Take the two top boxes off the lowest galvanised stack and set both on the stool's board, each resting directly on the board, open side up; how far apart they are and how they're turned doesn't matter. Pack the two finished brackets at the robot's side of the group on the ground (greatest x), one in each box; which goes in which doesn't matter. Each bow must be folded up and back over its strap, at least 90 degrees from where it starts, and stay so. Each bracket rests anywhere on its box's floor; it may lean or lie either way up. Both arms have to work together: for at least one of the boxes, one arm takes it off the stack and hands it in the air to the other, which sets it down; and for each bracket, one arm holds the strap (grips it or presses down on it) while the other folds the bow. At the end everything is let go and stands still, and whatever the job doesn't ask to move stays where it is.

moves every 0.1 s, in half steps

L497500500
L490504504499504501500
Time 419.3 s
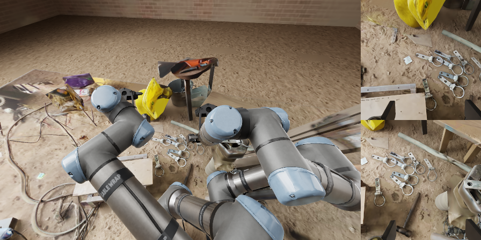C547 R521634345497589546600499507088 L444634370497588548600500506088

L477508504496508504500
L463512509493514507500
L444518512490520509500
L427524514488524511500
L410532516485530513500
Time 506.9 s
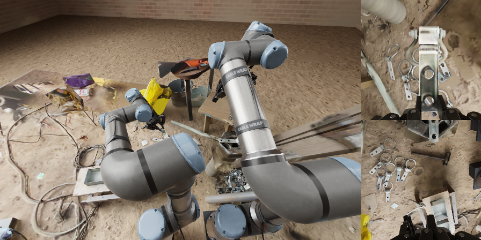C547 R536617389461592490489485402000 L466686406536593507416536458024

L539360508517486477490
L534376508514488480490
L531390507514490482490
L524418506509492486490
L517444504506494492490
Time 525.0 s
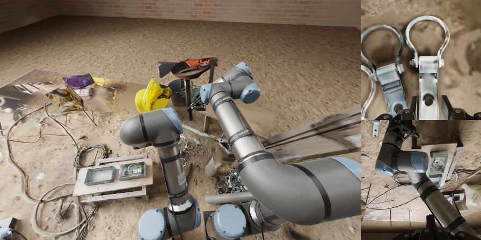C547 R506635393423562487513496401000 L475769405526594480440500420035

L499506499
L499506499
L499504499
L499504499
L499504499
L499506499
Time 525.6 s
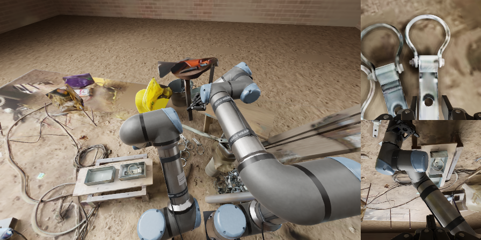C547 R506635393423562487513496401000 L475770405526594480440500420035

L499506499
L499506499
L500504500
L500504500
hold
L500500500
hold
L500498500
L499496499
L500494497
L500492497
L500490497
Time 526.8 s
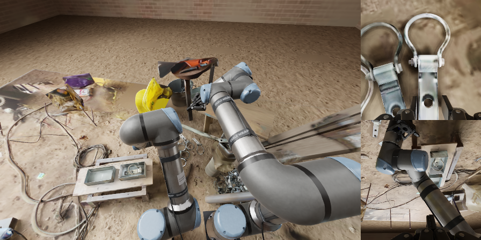C547 R506635393423562487513496401000 L475771405527594480440499420035

L500490497
L499492499
L499494499
L499494501
L499496501
L499494501
L498494504
L498494504500500500465
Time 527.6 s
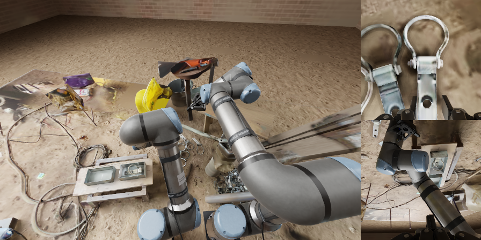C547 R506635393423562487513496401000 L475770404527594479440499420035

L498494504500500500465
L498494504500500500465
L497494503
L499494501500500500472
L499494501500500500476
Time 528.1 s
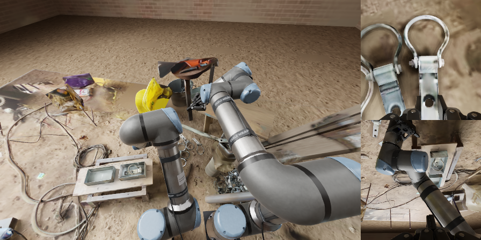C547 R506635393423562487513496401000 L475770404527594479440499420024

L499496501500502500476
L500496503500502500476
L498496504
L500496503
L499496501
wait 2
L502470496
L503442492
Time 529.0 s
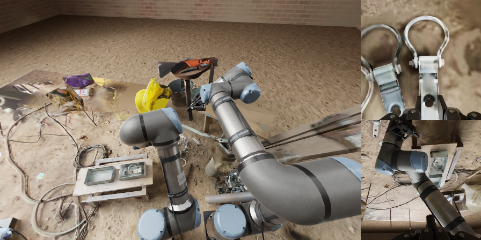C547 R506635393423562487513496401000 L475769404527594479440499420024

L514400480
L523366469
L532342461504500499490
L536328457506502497490
L530366465
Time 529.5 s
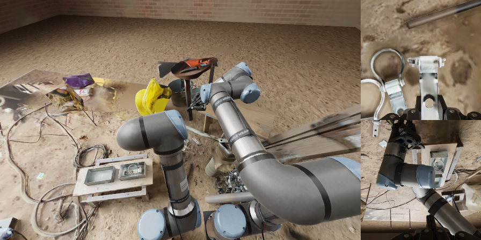C547 R506635393423562487513496401000 L478750400527594480439500421024

L523360472509506495490
L517354480513512491490
L508336488519516486490
L500322494525520483490
L497360497521516484490
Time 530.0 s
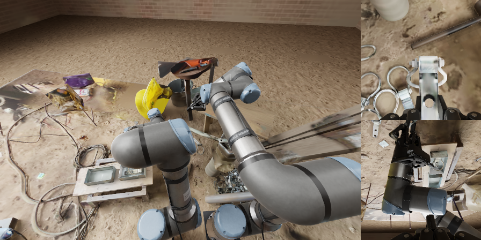C547 R506635393423562487513496401000 L480727397531594485435509425024

L494354503524518484490
L493348504525520483490
L491332505527522482490
L490318506530524479490
L493356504524518484490
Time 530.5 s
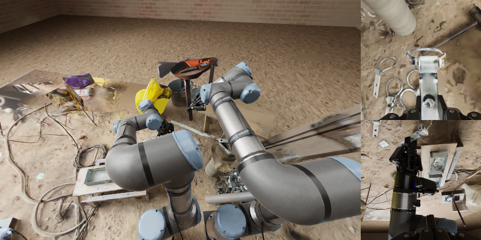C547 R506635393423562487513496401000 L479704398539592493429525434024

L493352504525520483490
L493348504525520483490
L490332504528522480490
L488318505530524479490
L491358502524518484490
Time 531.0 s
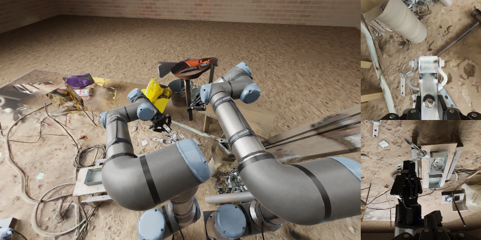C547 R506635393423562487513496401000 L478681399547588500426540446024

L493372504522516486490
L494386503519514488490
L496414501515510492490
L497440500510508494490
L500464500506504497490
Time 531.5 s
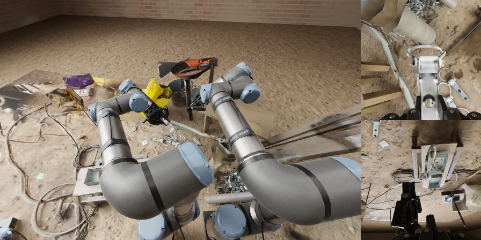C547 R506635393423562487513496401000 L477667399552585505425548455024

L500480500
L500488500
L500492500
L500494500
hold
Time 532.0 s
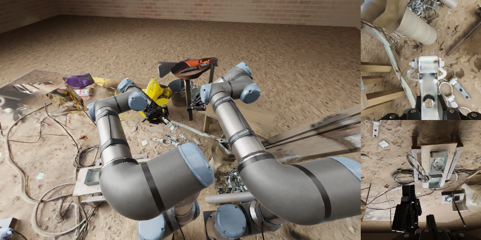C547 R506635393423562487513496401000 L477664399552585505425549456024

hold
hold
hold
hold
hold
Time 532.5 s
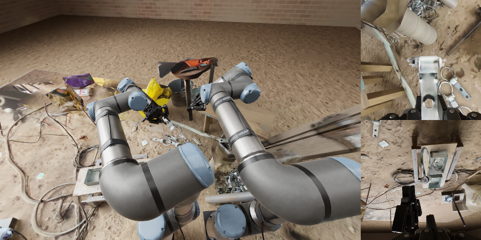C547 R506635393423562487513496401000 L477664399552585505425549456024

R496508504
R484530515
R466562528
R447600539
R428630545
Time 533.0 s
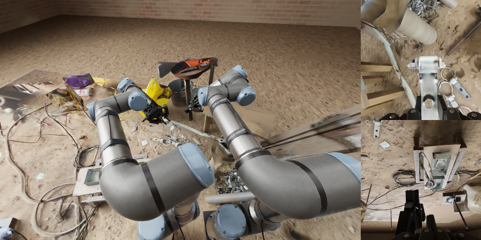C547 R502642396423562487513496401000 L477664399552585505425549456024

R417652542
R410662535
R412658522
R424640511501500501500
R442608504
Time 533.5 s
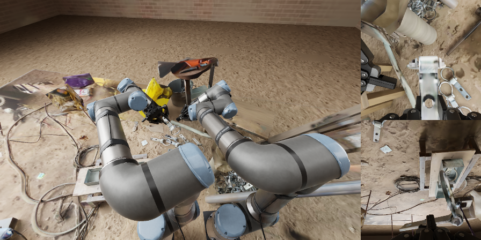C547 R489664401423562487513496401000 L477664399552585505425549456024

R462572499
R477542499
R489522499
R494512500
R499506499
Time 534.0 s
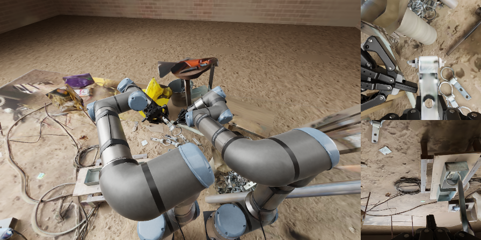C547 R486671401422562488513497401000 L477664399552585505425549456024

R500504500
hold
R505508490
R511514482
R516514473
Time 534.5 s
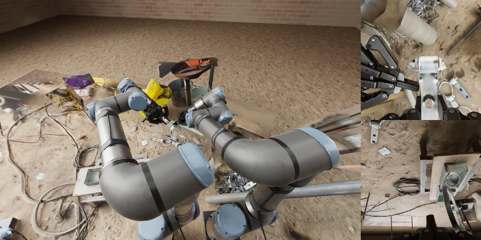C547 R486672400422562487513497401000 L477664399552585505425549456024

R522510467
R525510465
R527508465
R526506463
R526504463
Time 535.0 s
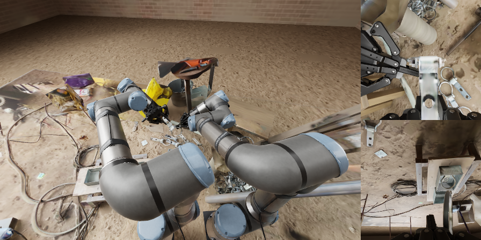C547 R489673395422562488513497401000 L477664399552585505425549456024

R523500460
R521496460
R519490459
R517486458
R513488467
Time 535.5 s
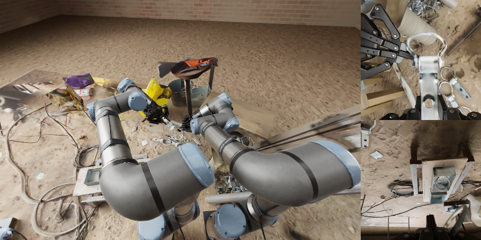C547 R492673389422562488513497401000 L477664399552585505425549456024

R508480464
R505474461
R500462457
R494454457
R486446464
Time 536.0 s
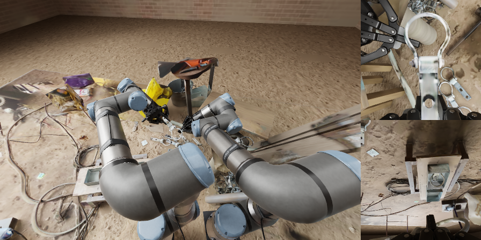C547 R493668384422562488513497401000 L477664399552585505425549456024

R479442470
R471440483
R465438494
R461444505
R461450513
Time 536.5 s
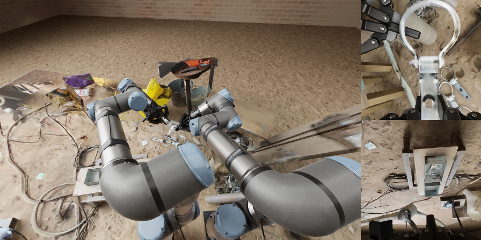C547 R488660381422562488513497401000 L477664399552585505425549456024

R462460521
R466468525
R469478531
R471484534
R474488534
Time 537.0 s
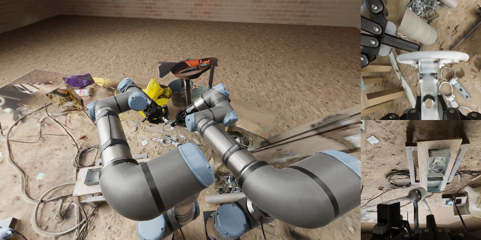C547 R483655385422562488513497401000 L477664399552585505425549456024

R477494534
R500482530
R524470524
R560446522
R590426519
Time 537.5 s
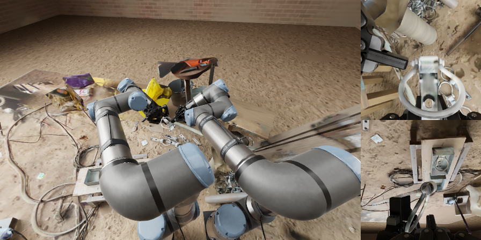C547 R485652389422562487513497401000 L477664399552585505425549456024

R612410521500500500540
R625398520500500500540
R615406518500500500540
R603414516500500500540
R572440508500500500535
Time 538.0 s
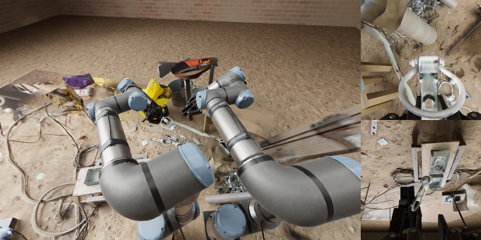C547 R501638392423562487513497401032 L477664399552585505425549456024

R546462507500500500519
R527480503500500500505
R513490502
R506494500
R503498500
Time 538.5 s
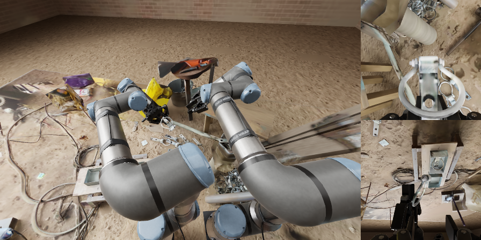C547 R505635393423562487514497401044 L477664399552585505425549456024

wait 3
L480510502497496500490
L423536507491482502490
L338576508483460508490
L241622498471436513490
L271610493474442510490
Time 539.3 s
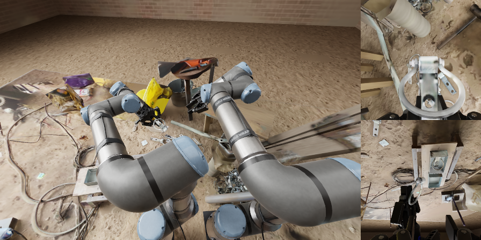C547 R506635393423562487513497401044 L460671400549587507430544444024

L209640462465426512490
L278608462473444508490
L220638420464426511490
L286608431473442508490
L231640381464424508490
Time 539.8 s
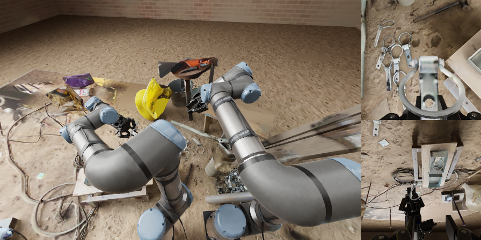C547 R506635393423562487513497401044 L422690394541591509452530417024

L296608401473442506490
L256636350464426505490
L319604378473444503490
L294624333467432502490
L350594368476448503490
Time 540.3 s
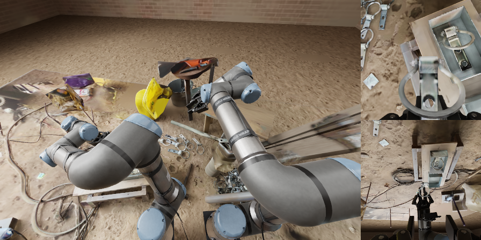C547 R506635393423562487513497401044 L389707375536593507483514403024

L341606337472440501490
L355604332472442501490
L378590349476448500490
L416566388482462500490
L452542428489476499490
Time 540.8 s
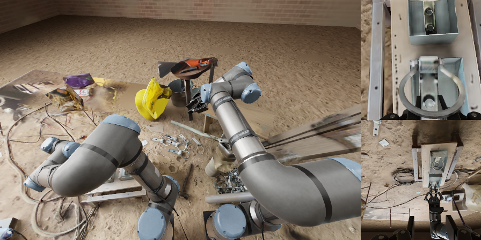C547 R506635393423562487513497401044 L369721353534594505510502400024

L475524460494488500490
L490514480497494500490
L496508490
L500504494
L500504497
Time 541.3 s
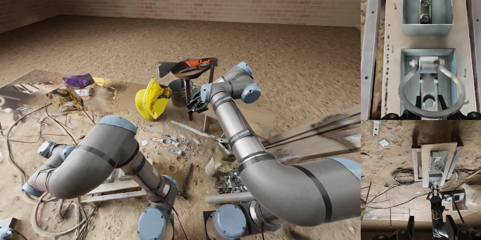C547 R506635393423562487513497401044 L367723350533594505514500401024

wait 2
L501514499
L501524499
L501534499
L500540497
L500544497
L499546499
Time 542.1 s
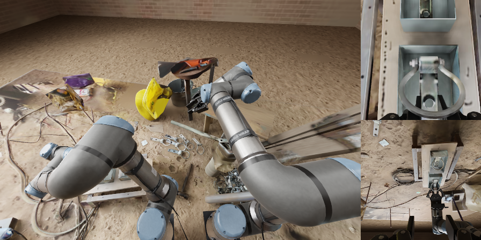C547 R506635393423562487513497401044 L366727350533594504514500401024

L499546499
L499546499
L500542497
L500540497
L501532499
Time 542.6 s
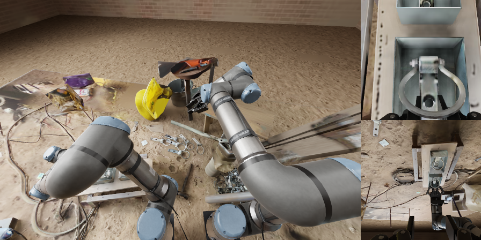C547 R506635393423562487513497401044 L366734349533594504514500401024

L501526499
L501518499499500499514
L501512499499500499509
L501506499500500500509
L500504500500500500509
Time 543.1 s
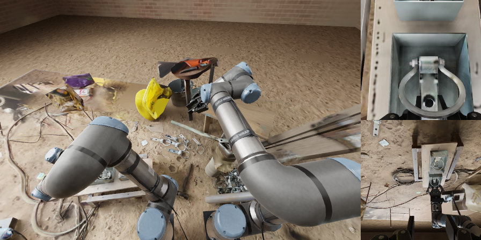C547 R506635393423562487513497401044 L366736349534594504514500401030

L487480498500500500509
L478458496
L459418493
L444384491
L441356491500500500511
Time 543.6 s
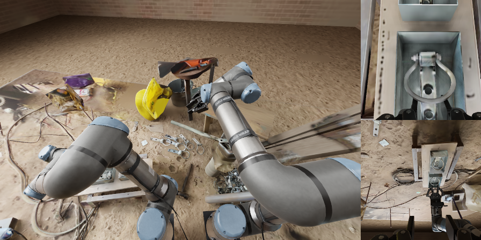C547 R506635393423562487513497401044 L362728349534594504514499401033

L442338492500500500511
L451346493500500500511
L459358493500502500511
L473398494500502500507
L483434496
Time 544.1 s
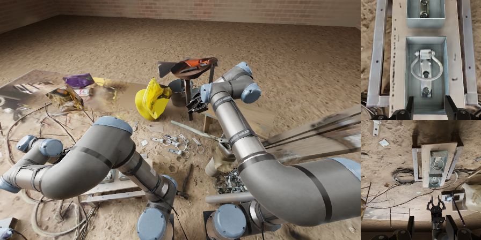C547 R506635393423562487513497401044 L355708348534594504514499401044

L492462497
L496480498
L499490499
L499494499
L500496500
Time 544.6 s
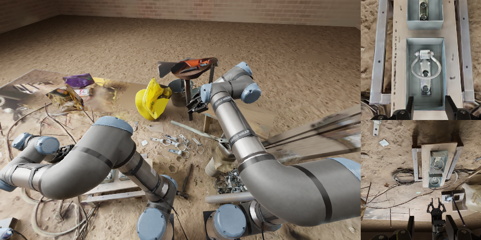C547 R506635393423562487513497401044 L354704348534594504513499401044

hold
hold
hold
hold
hold
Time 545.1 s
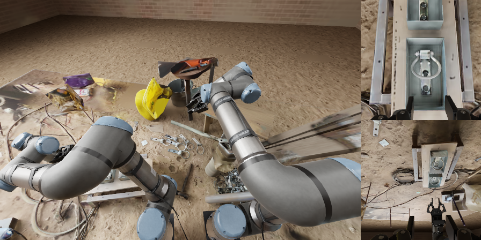C547 R506635393423562487513497401044 L354704348534594504513499401044

hold
hold
hold
hold
hold
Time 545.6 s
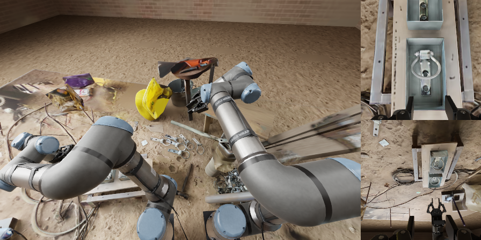C547 R506635393423562487513497401044 L354704348534594504513499401044

done
